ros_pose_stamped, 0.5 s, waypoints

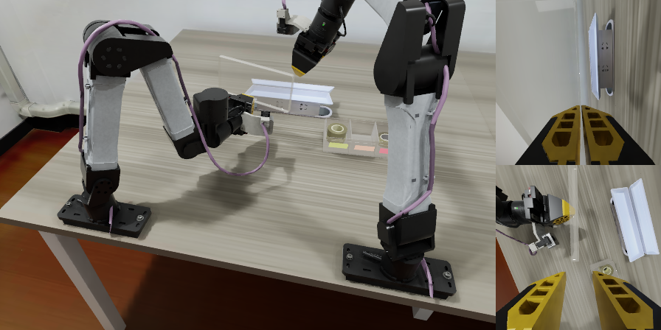R 334 -74 251, 7 34 -94, 96 -28 -3, 36. L 348 55 135, 96 -28 -6, -5 4 -100, 1. Camera -412 -124 608, 73 18 -66, 23 -97 -1
right_pose: {position: {x: 0.3341, y: -0.0737, z: 0.2506}, orientation: {x: -0.789, y: -0.588, z: -0.133, w: 0.119}}
right_gripper: {position: 0.0355}
left_pose: {position: {x: 0.3476, y: 0.0555, z: 0.1347}, orientation: {x: -0.429, y: 0.588, z: -0.543, w: 0.419}}
left_gripper: {position: 0.0014}

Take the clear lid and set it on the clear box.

right_pose: {position: {x: 0.3279, y: -0.0628, z: 0.2782}, orientation: {x: -0.787, y: -0.577, z: -0.172, w: 0.132}}
right_gripper: {position: 0.0368}
left_pose: {position: {x: 0.3534, y: 0.0517, z: 0.1425}, orientation: {x: -0.415, y: 0.577, z: -0.565, w: 0.419}}
left_gripper: {position: 0.0000}
